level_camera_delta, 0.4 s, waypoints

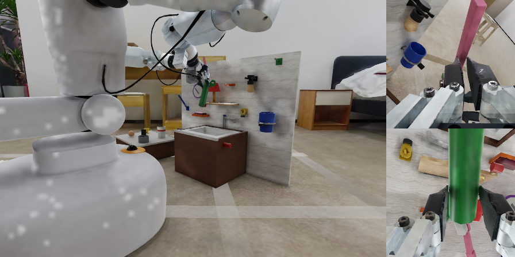R 57 -13 977, 39 62 68, -90 10 43, 28. L 50 -109 1062, 85 18 -49, -28 -63 -72, 8. Camera 448, 0 18 98, 100 0 0

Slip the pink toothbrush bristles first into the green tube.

R506509497503488485484 L499502499500500501492
